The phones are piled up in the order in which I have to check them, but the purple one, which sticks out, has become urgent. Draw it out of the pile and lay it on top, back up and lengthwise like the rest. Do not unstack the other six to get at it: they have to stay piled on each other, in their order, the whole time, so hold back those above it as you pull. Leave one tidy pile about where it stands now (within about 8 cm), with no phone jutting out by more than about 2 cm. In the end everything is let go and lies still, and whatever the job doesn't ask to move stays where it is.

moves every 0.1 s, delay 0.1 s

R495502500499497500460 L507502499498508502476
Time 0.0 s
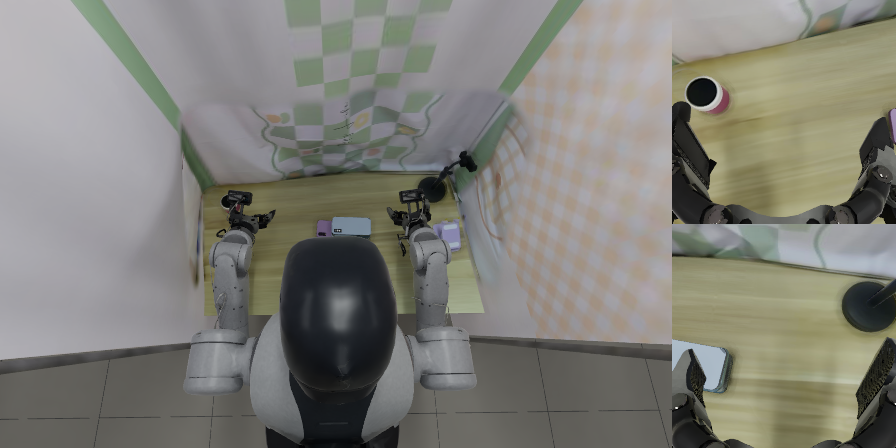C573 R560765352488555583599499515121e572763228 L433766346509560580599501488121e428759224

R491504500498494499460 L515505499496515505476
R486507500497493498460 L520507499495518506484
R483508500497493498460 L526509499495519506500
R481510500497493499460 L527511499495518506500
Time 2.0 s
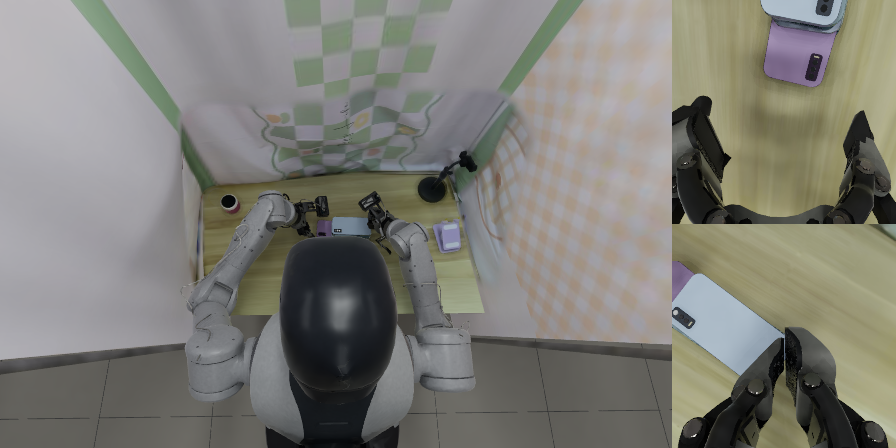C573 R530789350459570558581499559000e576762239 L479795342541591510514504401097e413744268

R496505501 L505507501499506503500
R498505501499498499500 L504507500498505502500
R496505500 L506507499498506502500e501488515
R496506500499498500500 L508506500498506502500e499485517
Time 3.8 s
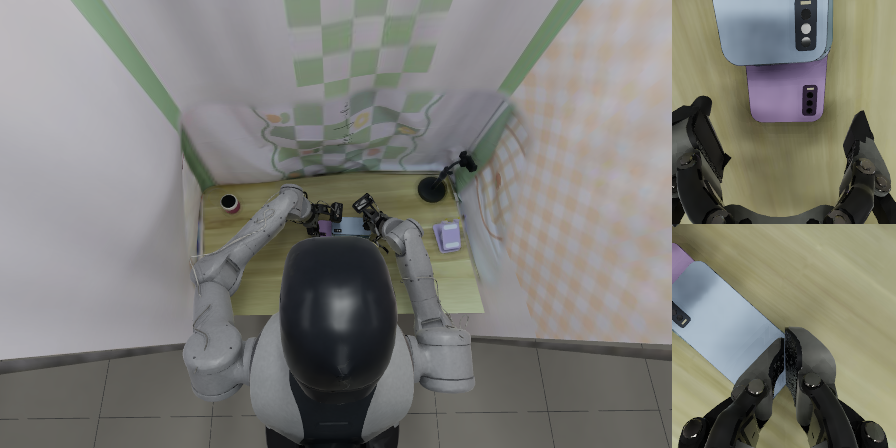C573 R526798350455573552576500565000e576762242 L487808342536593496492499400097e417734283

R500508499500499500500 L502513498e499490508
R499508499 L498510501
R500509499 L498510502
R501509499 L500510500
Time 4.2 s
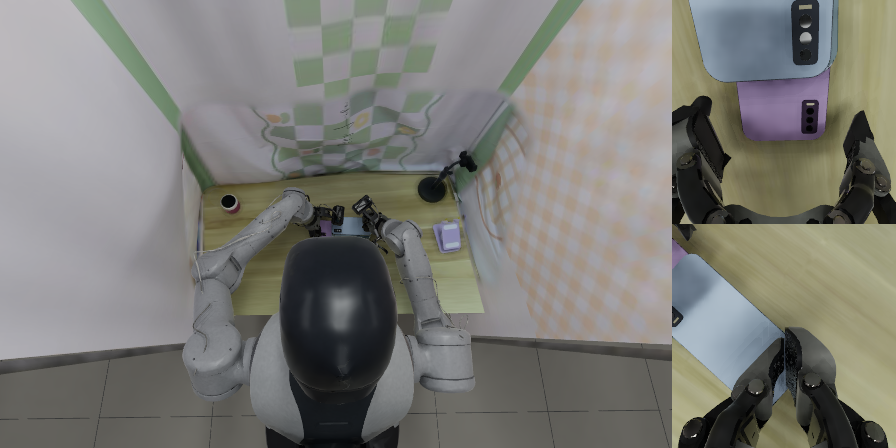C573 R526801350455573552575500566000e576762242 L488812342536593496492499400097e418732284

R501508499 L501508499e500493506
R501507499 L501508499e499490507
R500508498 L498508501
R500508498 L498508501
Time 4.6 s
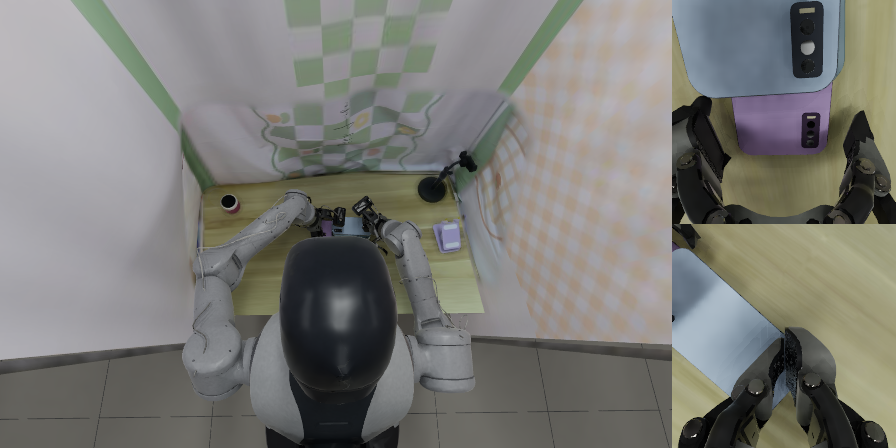C573 R526802351455572552575500566000e576762241 L489815341536593495492498400097e419731286

R500507498 L500505501
R500505498 L500502500500499501463
R500504497 L499501500500499501463e498495503
R500504497 L501501499500500500474e498494503
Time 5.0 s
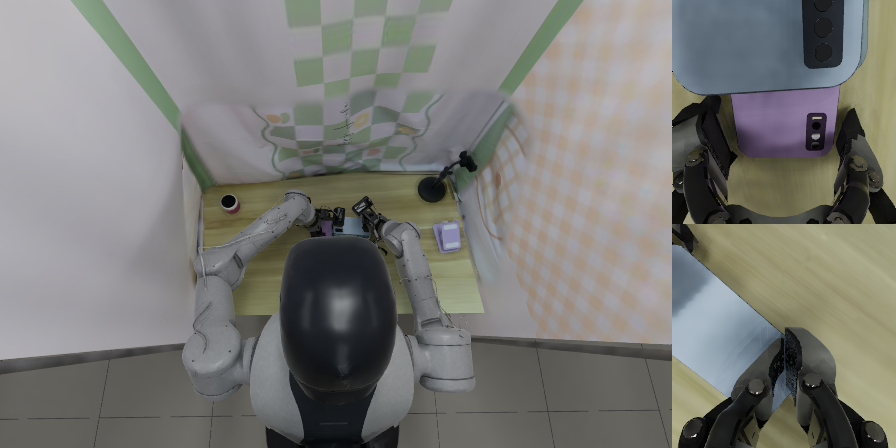C573 R526803351455572552575499566000e576762241 L489817341535594496493498400082e420731286

R500504497 L500500499500500500483
R500504497 L500500499500500500483
R500504497 L501500499500500500483
R500504497
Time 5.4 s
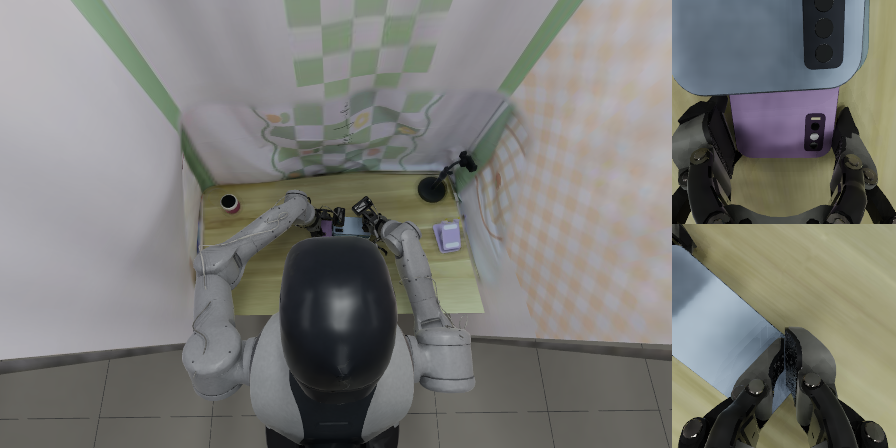C573 R526803351455572552575499566000e576762241 L489817341535594496493498400078e420729287

R500504498
R500504498
R500504497
R500504497
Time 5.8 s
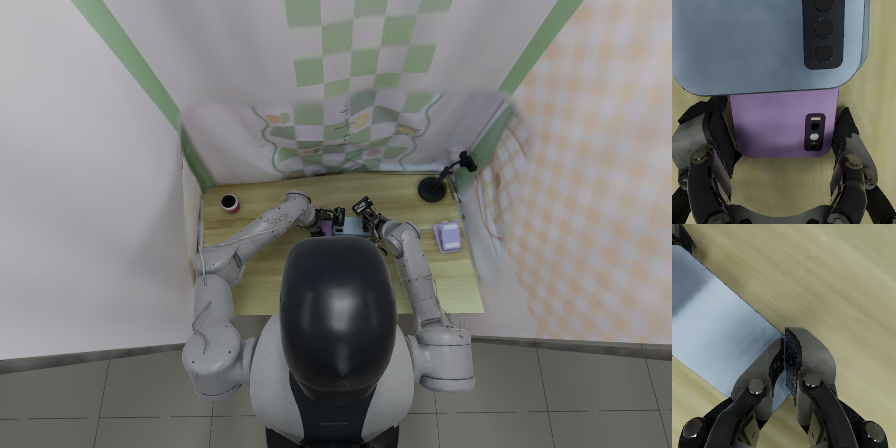C573 R526803351455572553575499566000e576762241 L489817341535594496493498400078e419729287

R500504497
R500504497
R500504497
R500504497
R500504497
R500504497
R500504497
R500504498
R500504497 L493500500
R500505497 L486500501
R501505497 L472500502
R502505498 L461501505
R502505498 L468502506e482487501
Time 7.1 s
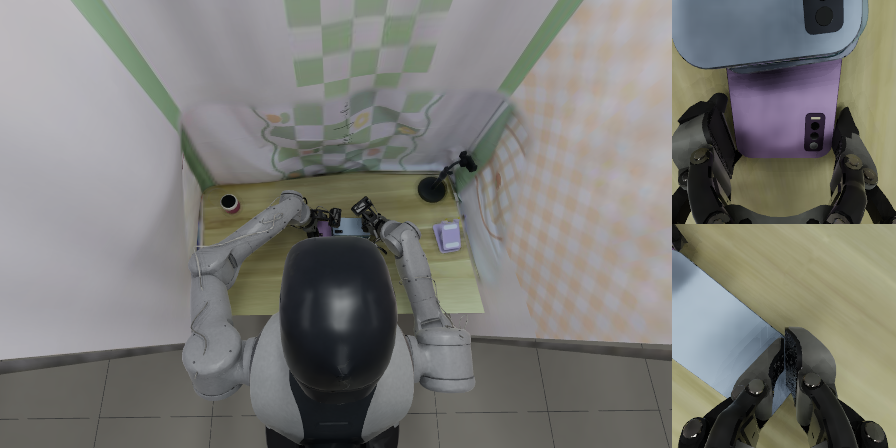C573 R525803351454572553575499566000e576762241 L484816341537593495492498400078e415728286

R502504498 L468502506e483486502
R502504498 L461501506
R502504498 L467501506
R502504498 L468501506
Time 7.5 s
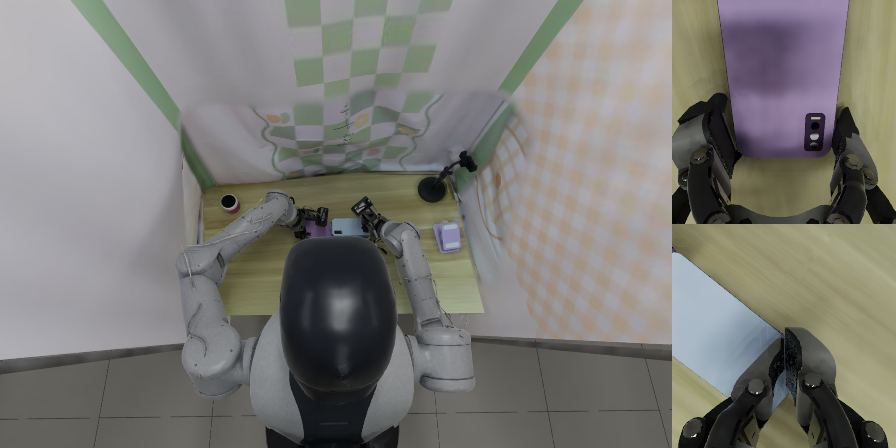C573 R525803351454572552575500566000e576762241 L473817341536593495492498400078e409724286

R502504498 L464500505
R502504498 L468500506e486485501
R502492498 L481495505e490483505
R502481498 L488489504
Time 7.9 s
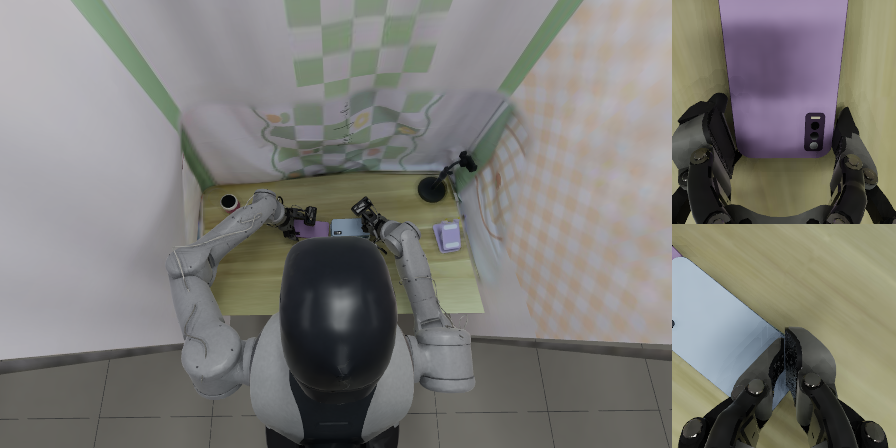C573 R526804350455573551575500566000e576762241 L463816342536593495492497400078e403721285

R501481501 L491490505
R517471505 L495477505
R534463504 L497462504
R529470506503501500500 L498470507e489479503
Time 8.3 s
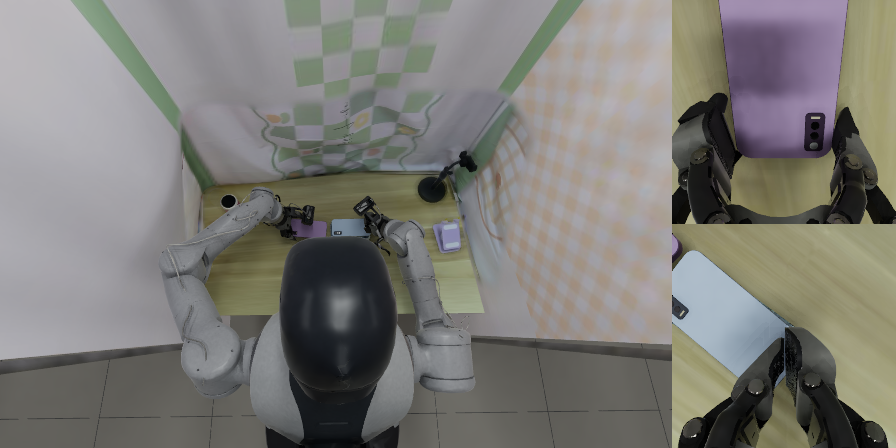C573 R529797348455574549575501567000e577762241 L461810341535594494493497400078e401717285

R511485506 L497488506e496487503
R499494503 L495499502
R499494503 L496499503
R499494503 L497498504
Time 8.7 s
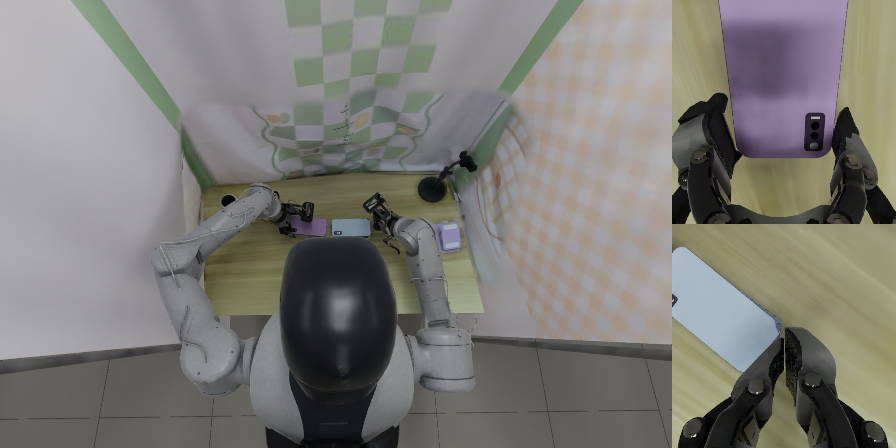C573 R535793349456574551575500566000e580761241 L462805342535593495492498400078e399713286

R499494503 L497498504
R499495502 L497499504
R500496502 L498499503
R500498501 L498499502
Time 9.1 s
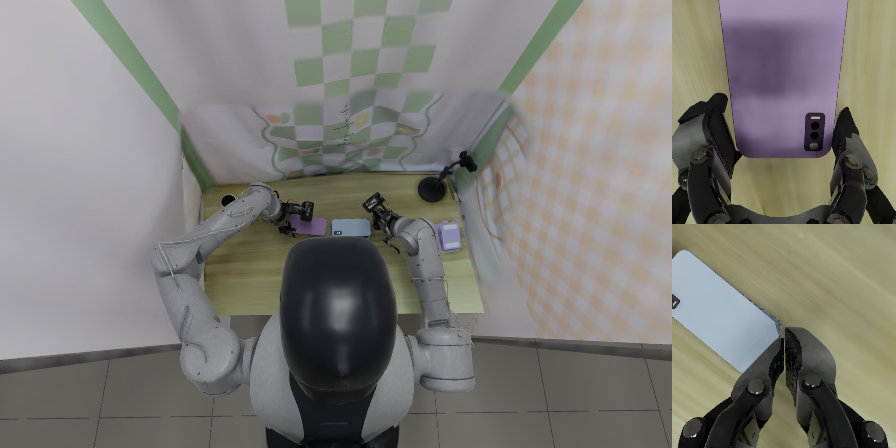C573 R534792349455573551575500566000e580761241 L461805343535594496493498400078e399712286

hold
hold
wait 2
R513494500500500500540 L514500499500498499490
R526487500500501501540 L527500498500497499490
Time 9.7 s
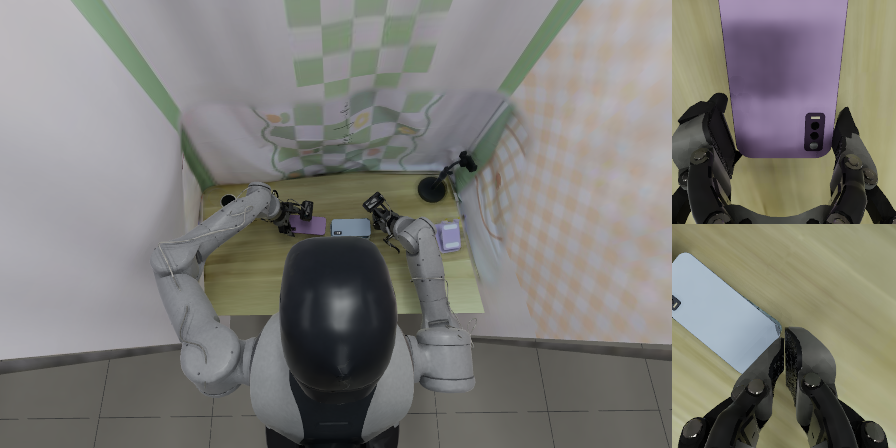C573 R535791350455573551575500566004e581761241 L461805343535594497494499400078e399713286

R531488500500501500540 L540499495500498498490
R526493499499501499540 L542499495500498498490
R523496499499500499540 L541500495500498498490
R514498500500500500540e515494499 L526500495
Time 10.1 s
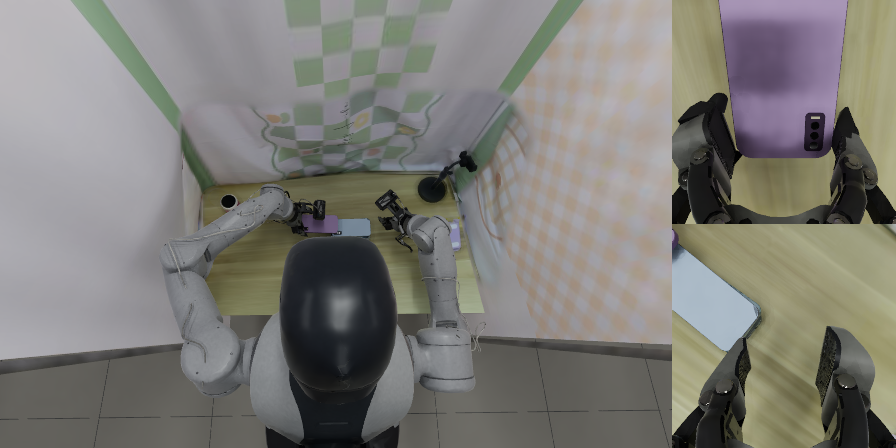C573 R545787350454573552575501566062e585759241 L474805343536593499499499400078e404714288

R507500500500501499526e512495499 L526500495499499499490
R501503498499500499513 L532500497
R499503498 L542499495499498498490
R499502499 L526500496
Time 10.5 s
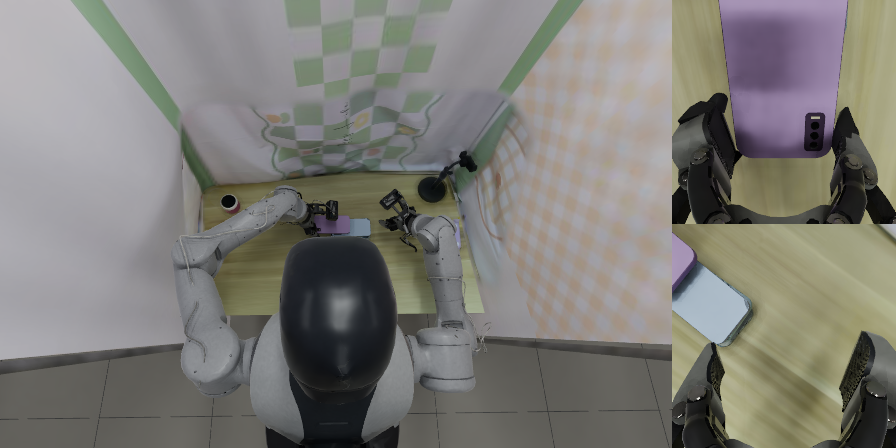C573 R548786350455573552576500565096e589758241 L486804342537593500502499400078e410716291

R499502499 L521502497
L522503498
Re508496500 L527502496
Re509496500 L521502497
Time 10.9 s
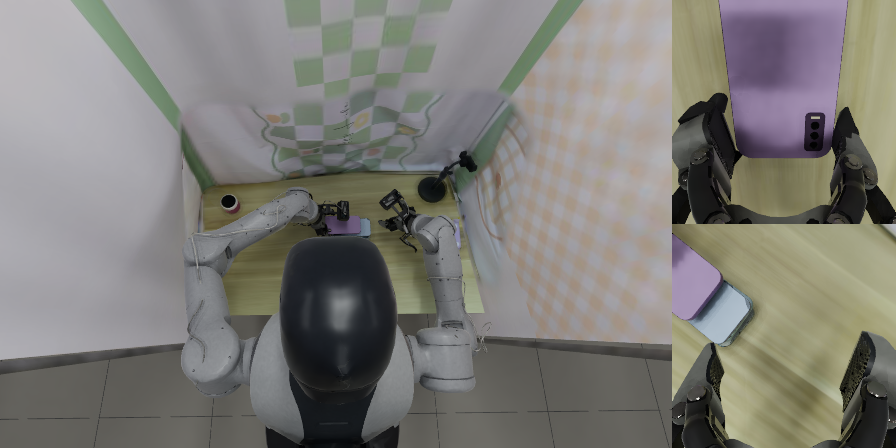C573 R547786350455573552576500566096e589758241 L495805341538593500503499400078e416718293

L516502498
L514501498
L510501498
L507503498
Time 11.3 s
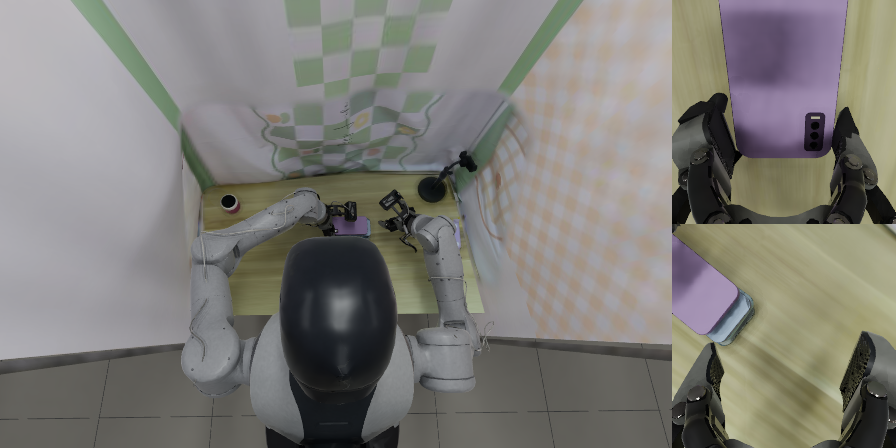C573 R547787349455573551575500566096e591757241 L500805341538593500503499400078e420719294

L505506498
L505507498
L505508498
L505508498
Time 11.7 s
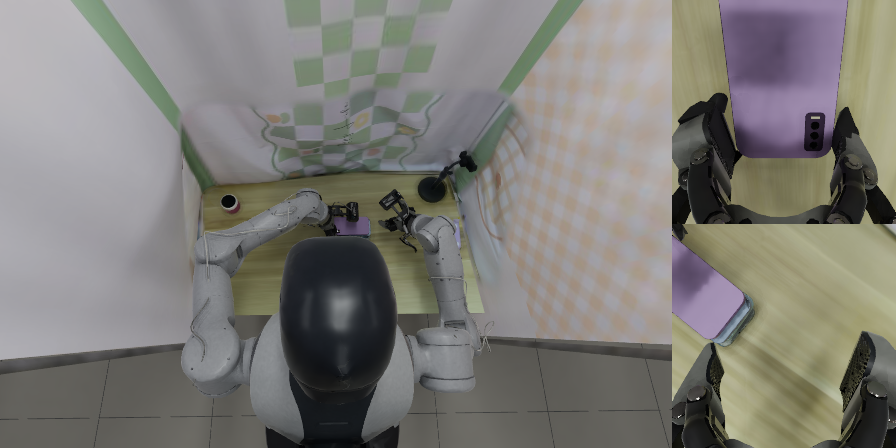C573 R547787350455573552575500566096e591757241 L502807341538592500503499400078e422720294

Re506497500 L504505497
Re506497500 L503502497
L502501498
L502501498
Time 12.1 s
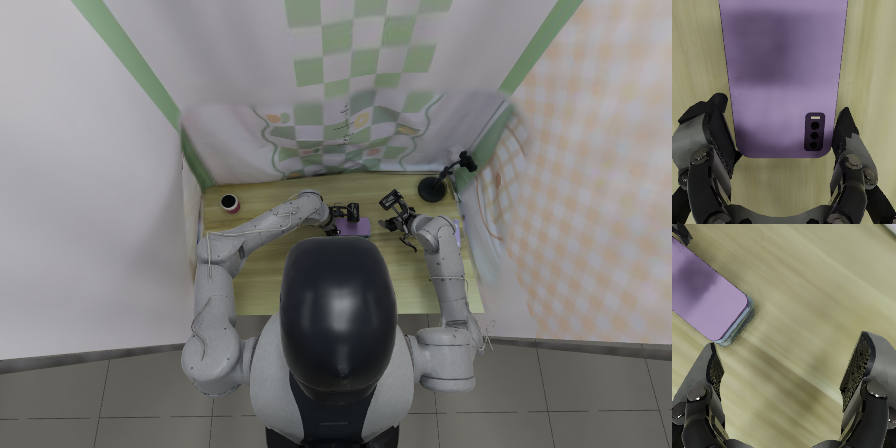C573 R547787350455573551575500566096e592756241 L503808341538592500503499400078e423720294

L502501498
L501501499
hold
L500501499500500500514
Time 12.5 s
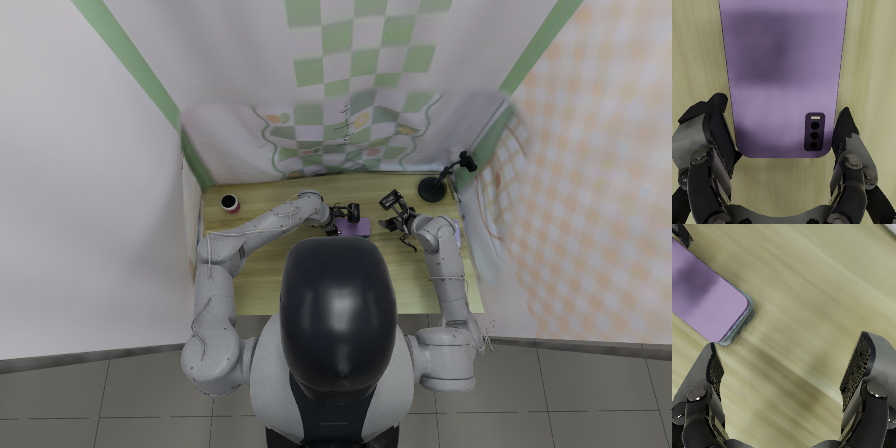C573 R547787350455573551575500566096e592756241 L503808341538592500503498400078e423720294

L500500499500500500512
L500500500500501500510
hold
hold
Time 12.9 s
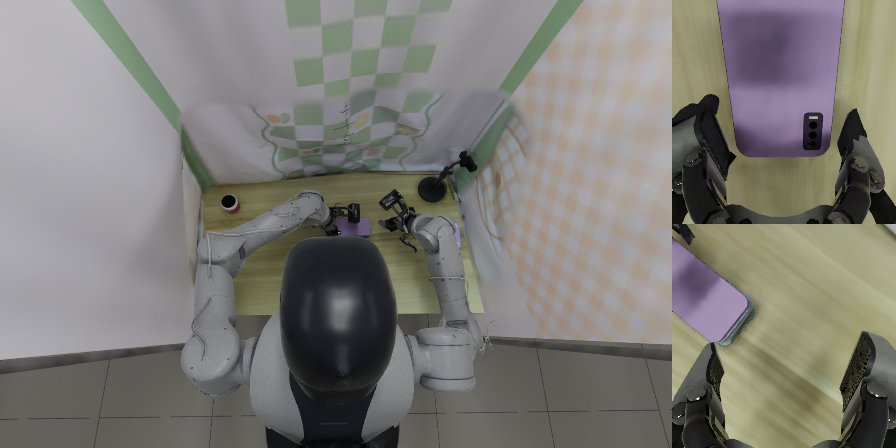C573 R547787350455573551575500566096e593756241 L503809340538592499502498400089e423720294

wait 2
L500486500500500500508
L500472500500500500508
L492456501501500499505
L483449501
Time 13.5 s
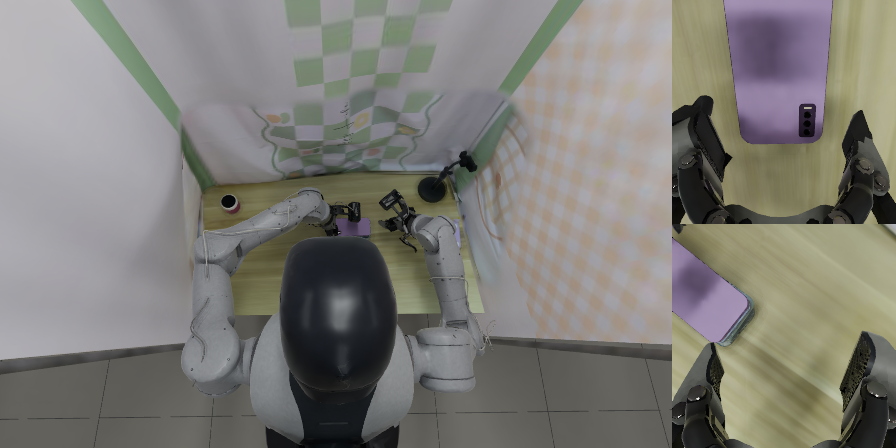C573 R547787350455573551575500566096e593756241 L503802340538592499502498400096e421718294

L486467503
L496488503
Le500505498
hold
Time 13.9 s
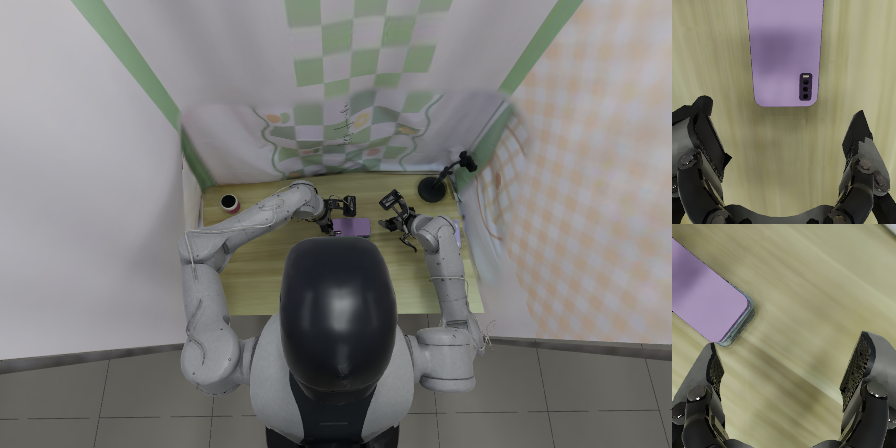C573 R547787350455573551575500566096e593756241 L499791341538592500502499400096e414713294

hold
hold
hold
hold
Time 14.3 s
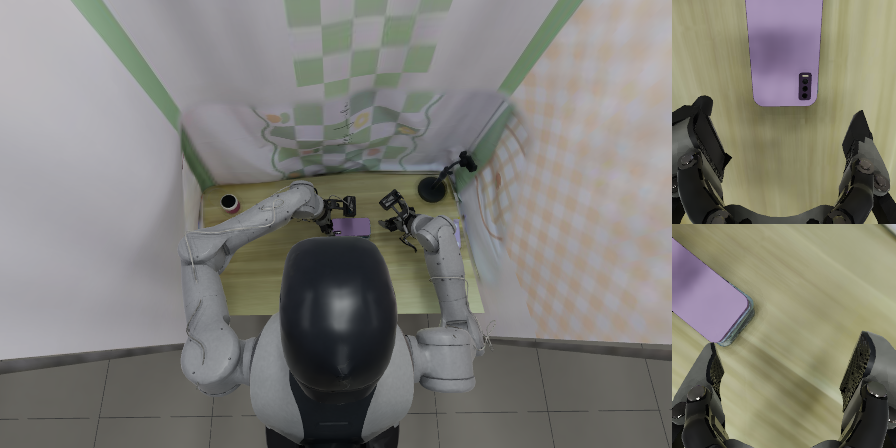C573 R547787350455573551575500566096e593756241 L499791341538592500502499400096e414714294

hold
hold
hold
hold
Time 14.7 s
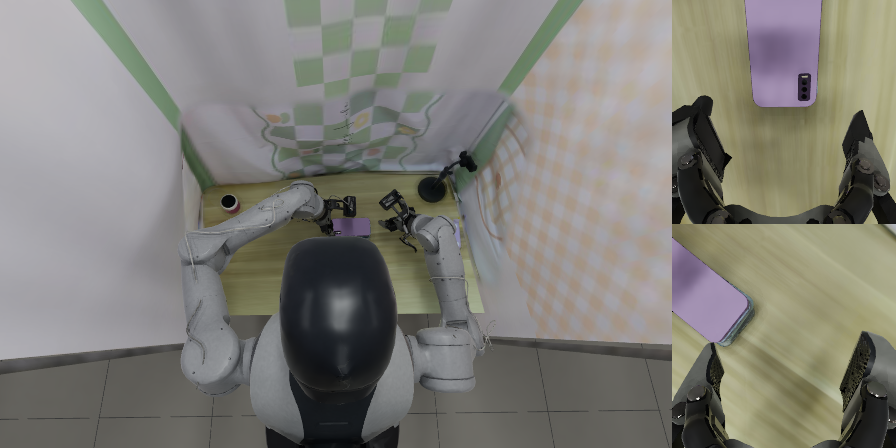C573 R547787350455573551575500566096e593756241 L499791341539592500502499400096e414714294

hold
hold
hold
hold
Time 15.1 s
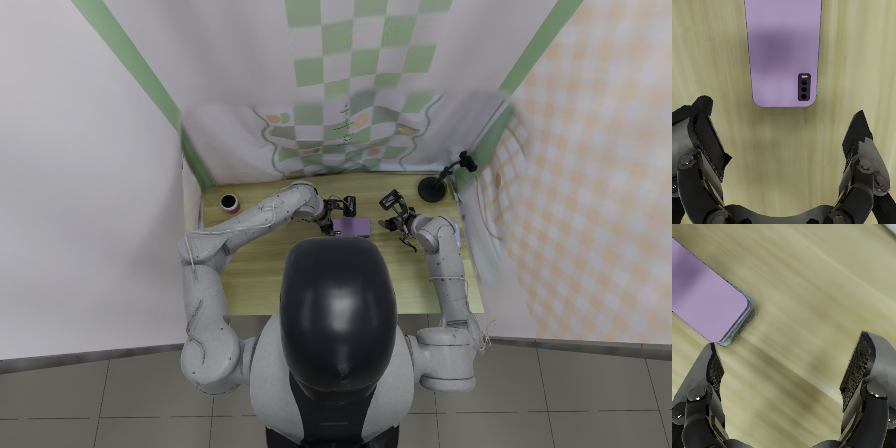C573 R547787350455573551575500566096e593756241 L499791340539592500502499400096e414714294

hold
hold
hold
hold
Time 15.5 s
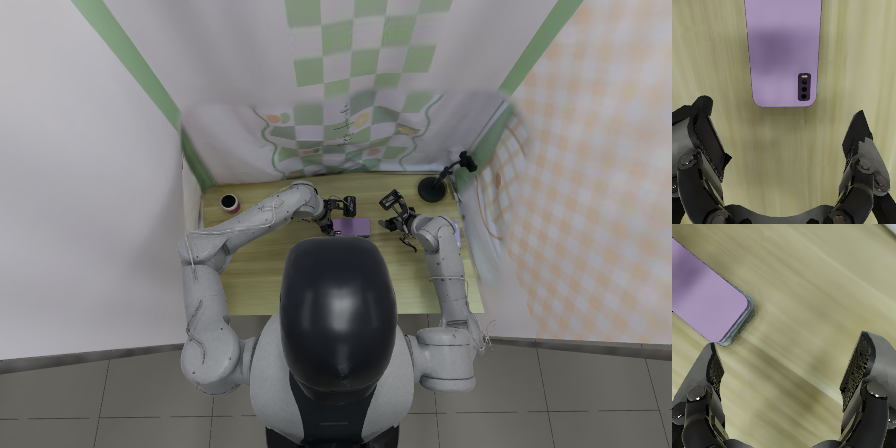C573 R547787350455573551575500566096e593756241 L499791340539592500502499400096e414714294

done
